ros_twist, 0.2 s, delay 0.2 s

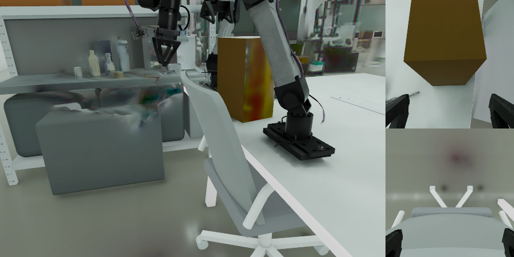R -304 -68 214, -19 -1 -98, 0 100 -2, 89. L -46 136 326, 12 -71 -70, -98 -17 0, 72. Camera -401 -880 302, 21 91 -36, 97 -23 -3

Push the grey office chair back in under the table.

finished: true
